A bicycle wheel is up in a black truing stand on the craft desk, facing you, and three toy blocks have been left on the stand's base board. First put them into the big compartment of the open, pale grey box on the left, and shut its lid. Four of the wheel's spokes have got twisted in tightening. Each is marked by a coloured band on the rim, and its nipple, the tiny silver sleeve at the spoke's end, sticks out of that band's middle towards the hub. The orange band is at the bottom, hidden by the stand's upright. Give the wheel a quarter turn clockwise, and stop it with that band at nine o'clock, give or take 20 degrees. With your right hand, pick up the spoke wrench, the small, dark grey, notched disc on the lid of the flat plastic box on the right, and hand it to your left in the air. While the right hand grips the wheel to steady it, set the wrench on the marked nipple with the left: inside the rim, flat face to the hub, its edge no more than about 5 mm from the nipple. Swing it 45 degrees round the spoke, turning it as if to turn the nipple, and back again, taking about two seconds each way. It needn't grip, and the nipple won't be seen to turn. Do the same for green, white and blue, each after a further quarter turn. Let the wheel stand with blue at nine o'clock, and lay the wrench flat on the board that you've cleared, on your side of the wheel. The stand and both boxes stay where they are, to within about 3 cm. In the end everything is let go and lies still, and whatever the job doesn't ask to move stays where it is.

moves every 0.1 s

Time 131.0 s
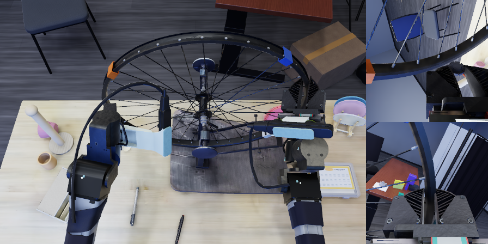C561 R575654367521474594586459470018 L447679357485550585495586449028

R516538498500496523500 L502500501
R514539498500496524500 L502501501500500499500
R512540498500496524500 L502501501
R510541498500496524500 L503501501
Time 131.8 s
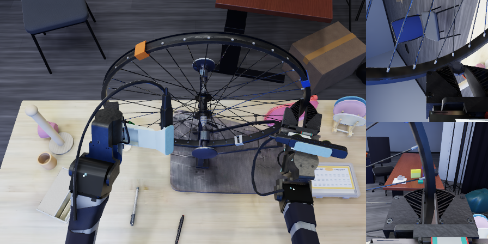C561 R582679367528481594595494471018 L449679358486550586496586449028

R500541498500497523500 L500503498
R498540498500497523500 L500504497
R496539498500498523500 L500504497
R497540498500500523500 L499504498
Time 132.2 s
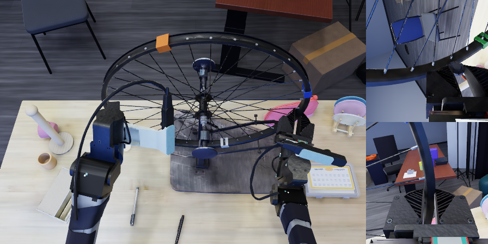C561 R581694368528487595595515474018 L450679358487550586496586449028

R495539497500501522500 L498505498498498501500
R494536497500501520500 L498505498498498501500
R496525497499501516500 L498505498498498501500
R496520497499501513500 L497504498498498501500
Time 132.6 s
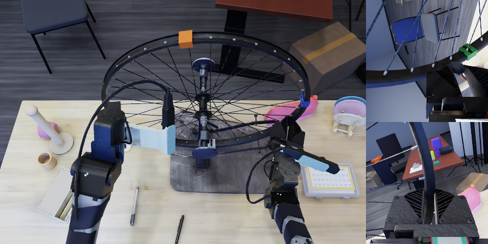C561 R579705368530492595592530474018 L450679359487550586496586449028

R496517497498501511500 L497504498498498501500
R496518497498501511500 L497504498498498501500
R497514497498501509500 L497504497498498501500
R497512497498501508500 L498504497498498501500
